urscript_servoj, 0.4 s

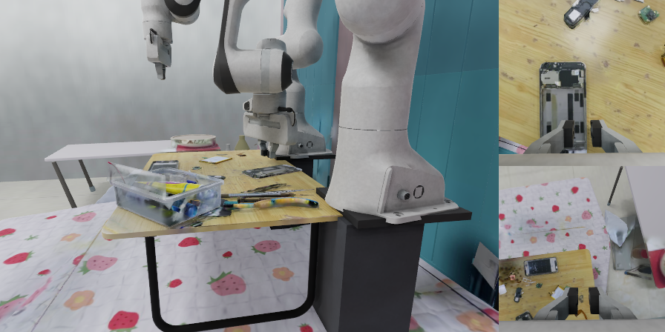R joints 19 -18 -28 -147 -11 130 49, 413 -318 265, -1 0 -100, -9 -100 0, 12. L joints -42 12 -16 -164 49 175 -84, 113 -56 46, 2 -1 -100, 40 -92 2, 18. Camera 297 720 198, -16 -96 -23, -99 17 0
servoj([0.3309, -0.3224, -0.4877, -2.5713, -0.1897, 2.2637, 0.8572]) # right
rq_move(215) # right
servoj([-0.7283, 0.2168, -0.2733, -2.8592, 0.8505, 3.0549, -1.4734]) # left
rq_move(195) # left

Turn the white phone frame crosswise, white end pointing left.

rq_move(206) # right
servoj([-0.8438, 0.3371, -0.1154, -2.7862, 0.9804, 3.1014, -1.5660]) # left
rq_move(189) # left
